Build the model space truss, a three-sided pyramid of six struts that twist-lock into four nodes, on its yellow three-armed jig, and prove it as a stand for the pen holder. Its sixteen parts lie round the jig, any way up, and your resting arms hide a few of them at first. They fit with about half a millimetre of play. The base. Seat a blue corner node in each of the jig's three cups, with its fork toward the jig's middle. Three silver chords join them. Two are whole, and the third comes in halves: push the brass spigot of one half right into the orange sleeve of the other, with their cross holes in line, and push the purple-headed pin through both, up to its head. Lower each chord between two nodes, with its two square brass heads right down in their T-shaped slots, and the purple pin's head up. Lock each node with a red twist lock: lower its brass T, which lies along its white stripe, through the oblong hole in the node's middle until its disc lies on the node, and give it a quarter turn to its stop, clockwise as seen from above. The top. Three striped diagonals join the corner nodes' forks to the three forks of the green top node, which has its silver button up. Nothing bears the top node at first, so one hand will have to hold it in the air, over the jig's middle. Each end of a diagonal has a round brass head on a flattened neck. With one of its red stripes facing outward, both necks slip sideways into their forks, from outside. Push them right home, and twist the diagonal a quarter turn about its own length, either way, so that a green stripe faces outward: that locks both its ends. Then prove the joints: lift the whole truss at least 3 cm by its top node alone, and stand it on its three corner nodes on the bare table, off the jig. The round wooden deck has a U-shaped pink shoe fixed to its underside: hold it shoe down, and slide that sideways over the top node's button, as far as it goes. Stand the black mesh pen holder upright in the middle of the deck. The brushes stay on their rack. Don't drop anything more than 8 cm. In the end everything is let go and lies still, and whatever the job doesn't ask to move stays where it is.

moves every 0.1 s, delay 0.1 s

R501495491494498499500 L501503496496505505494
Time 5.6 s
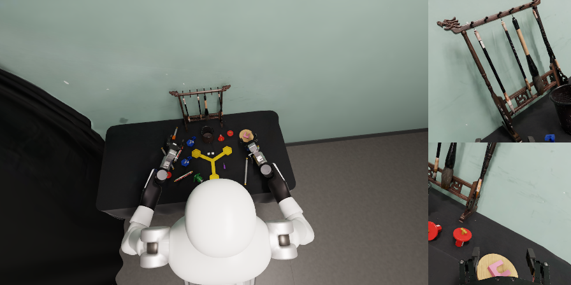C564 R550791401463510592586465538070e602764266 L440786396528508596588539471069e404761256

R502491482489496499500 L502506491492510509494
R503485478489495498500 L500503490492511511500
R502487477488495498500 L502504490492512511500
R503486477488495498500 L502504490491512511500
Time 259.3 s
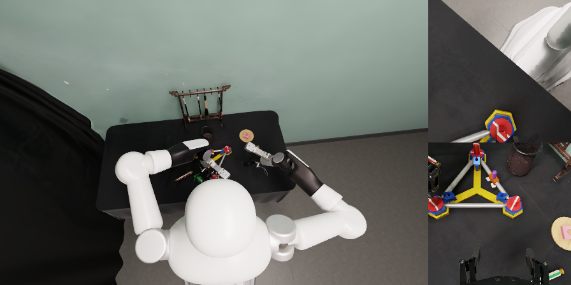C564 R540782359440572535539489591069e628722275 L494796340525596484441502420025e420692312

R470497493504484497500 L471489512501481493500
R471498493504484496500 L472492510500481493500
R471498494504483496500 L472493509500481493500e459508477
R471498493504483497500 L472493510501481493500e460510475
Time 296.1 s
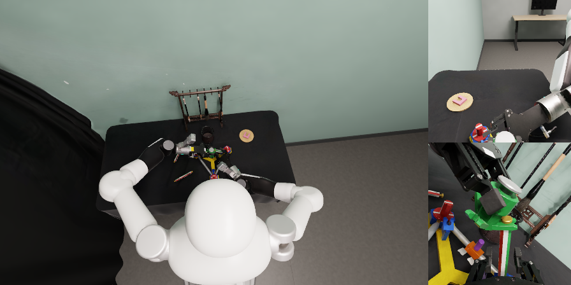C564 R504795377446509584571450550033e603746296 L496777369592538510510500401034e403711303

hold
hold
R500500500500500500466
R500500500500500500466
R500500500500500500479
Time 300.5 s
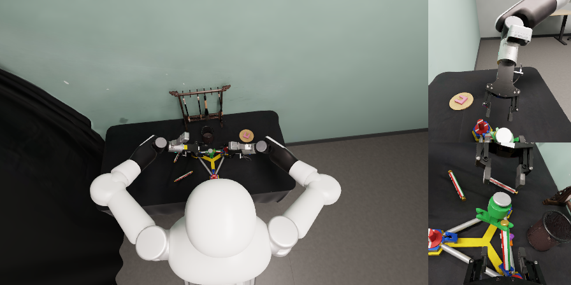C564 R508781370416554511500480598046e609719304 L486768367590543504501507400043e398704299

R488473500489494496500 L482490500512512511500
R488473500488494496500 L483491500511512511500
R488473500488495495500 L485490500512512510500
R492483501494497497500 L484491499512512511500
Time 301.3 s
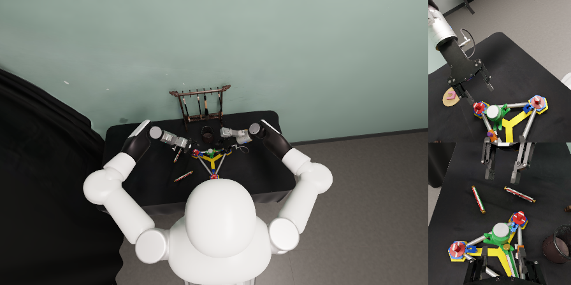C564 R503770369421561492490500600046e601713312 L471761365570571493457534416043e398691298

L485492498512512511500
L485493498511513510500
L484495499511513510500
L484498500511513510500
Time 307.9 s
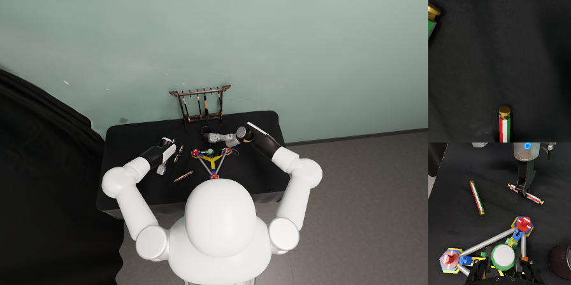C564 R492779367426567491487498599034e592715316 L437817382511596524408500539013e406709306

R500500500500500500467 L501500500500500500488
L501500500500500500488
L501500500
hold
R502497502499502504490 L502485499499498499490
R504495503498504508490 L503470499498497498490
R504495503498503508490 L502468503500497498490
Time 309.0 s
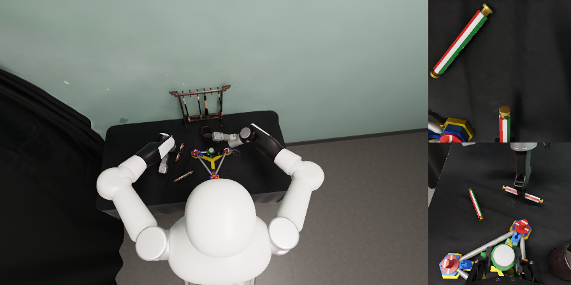C564 R493778368421560492490499599034e595717315 L442805380519597518403515521013e403704304

L508488500494485491490
L508488498494485491490
L509488499494486490490
L508488499494485490490
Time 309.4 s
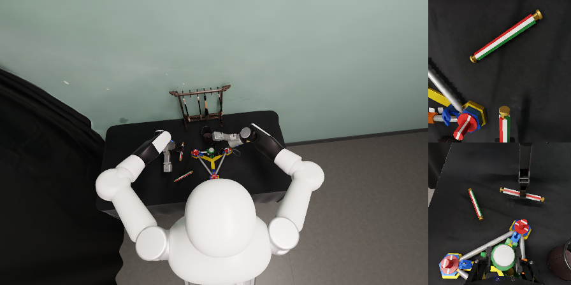C564 R493777368421560493490499600034e595717315 L447800379530594514405530498013e402705303

L508488499494485491490
L509488498494486491490
L510487498494486490490
L509487499494485490490
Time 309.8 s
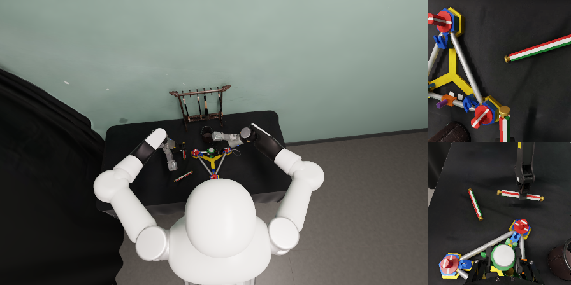C564 R493777368421560493490499600034e595717315 L452795378542590513415544471013e400705301

L509487499494485490490
L510487498494486490490
L509487498494486491490
L509487499494486491490
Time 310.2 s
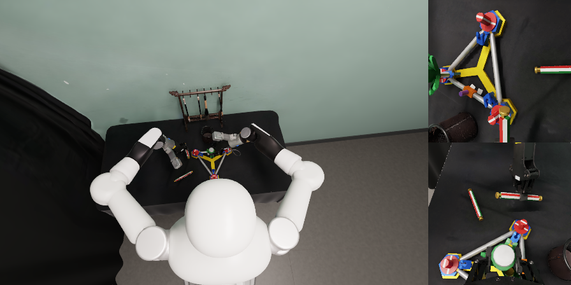C564 R493777368421560493490499600034e595717315 L456791377550585515429551452013e397705299

L510487499494486490490
L510488498494486490490
L509490497494486490490
L510490497494486490490
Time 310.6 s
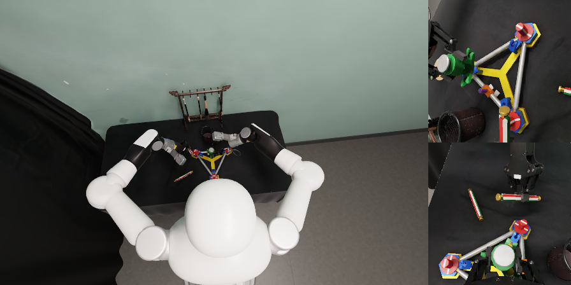C564 R493777368421560493490499600034e595717315 L461786376559578519449555434013e394705296

L509492497494486490490
L510492497493486490490
L510494496493485490490
L511495497494486490490
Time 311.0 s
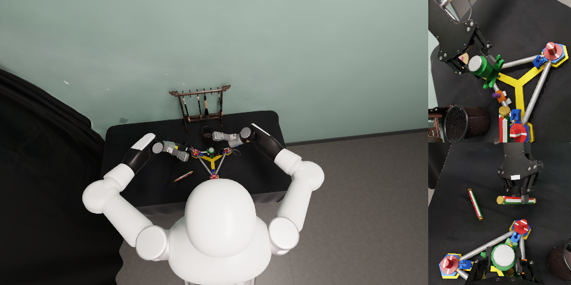C564 R493777368421560493490499600034e595717315 L465783376566571526474554420013e391706292

L510498496494486490490
L510500497494486491490
L510503496493486491490
L510505497493486490490e495514491
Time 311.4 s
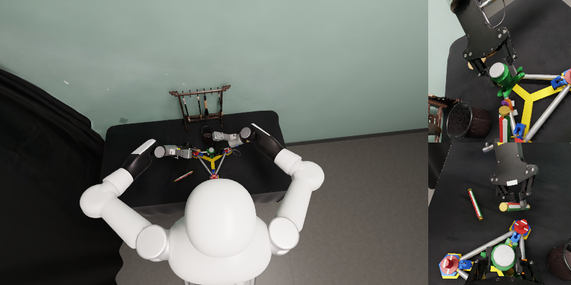C564 R493777368421560493490499600034e595717315 L470783375569564534499548412013e389709289

L510507496493486490490e495515491
L510508496493485489490
L509510497496491493490
L506512498498496497490
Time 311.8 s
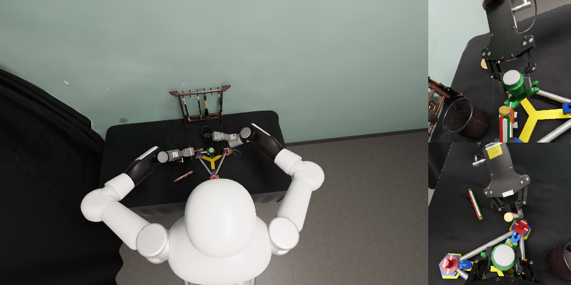C564 R493777368421560493490499600034e595717315 L474787373570557542522538410014e388714287

L506510501499498498490
L504508502499498499490
L503506502
L503506501500498499490
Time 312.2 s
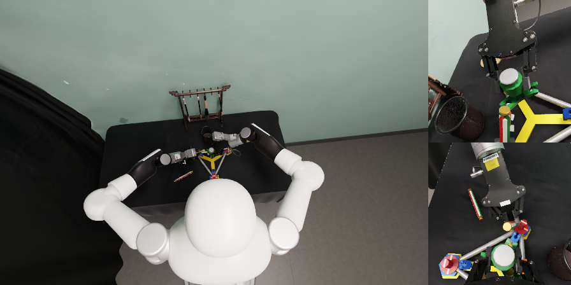C564 R493777368421560493490499600034e595717315 L476790374570557543525537411014e389716288

L503506502
L503507501499499499490
L502504501
hold
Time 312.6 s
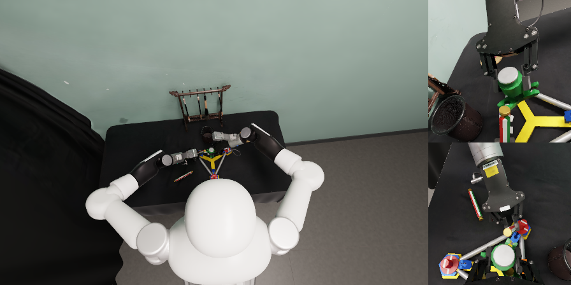C564 R493777368421560493490499600034e595717315 L477792374570556543526536411014e390717288

hold
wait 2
L501501505
L502502509
L502501506
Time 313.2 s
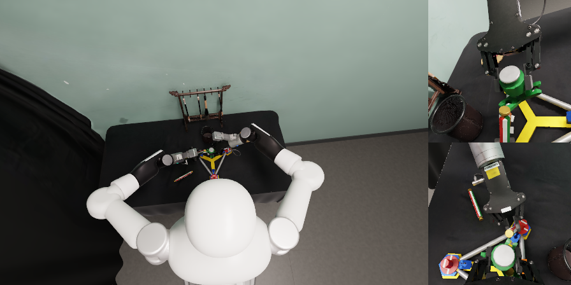C564 R493777368421560493490499600034e595717315 L478793375570556544527536411014e390718289

L502500505
L502501505
L503501503
L502501500
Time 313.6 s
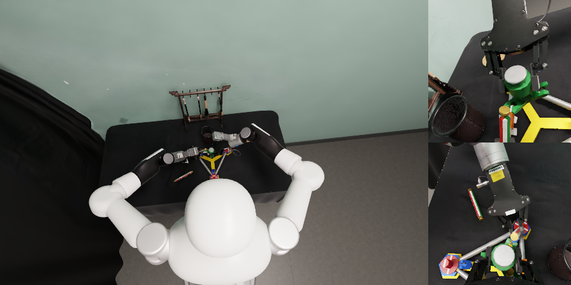C564 R493777368421560493490499600034e595717315 L479794377570556544527536411014e392718291

L503501499
L504501499
L506502497
L506503496
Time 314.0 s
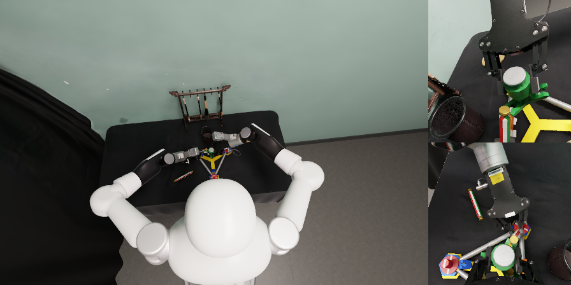C564 R493777368421560493490499600034e595717315 L480794377570556544527536411014e392719291

L504503497
L503502497
L503502497
L503502497
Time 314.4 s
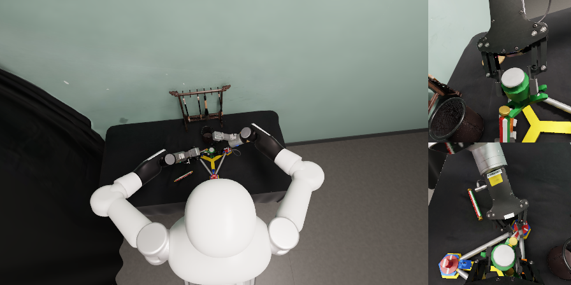C564 R493777369421560493490499600034e595717315 L480794377570556545528537411014e392719291

L503502497
L503502497
L503502497
L503502497
L503502497
L503502497
L503502497
L503502497
L503502497
L503502497
L503502496
L503502495
L502503496
L502503496
L503503497
L503503498
L503502497
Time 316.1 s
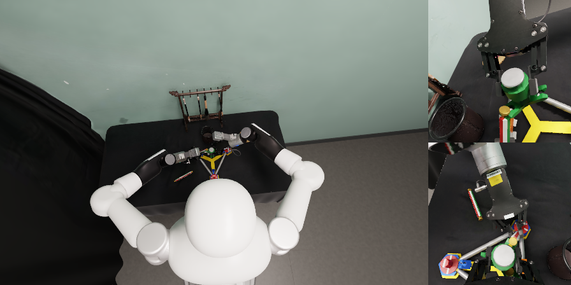C564 R493777369421560493491499600034e595717315 L480794377570556545527537411014e392719291

L503501496
L503502495
L502502495
L503502496
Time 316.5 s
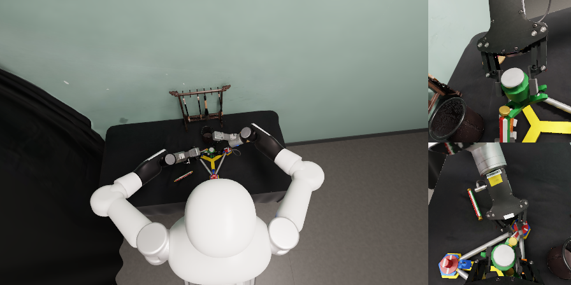C564 R493777368421560493490499600034e595717315 L480794377570556545528537411014e392719291

L503502497
L503502497
L503502497
L503502496
L503502496
L503502497
L503502497
L503502496
L503502496
L503502497
L503502497
L503502496
L503502496
L503502497
L503502496
L502502495
L502503495
L502504496
L503503498
L504503499
L504502497
L503500496
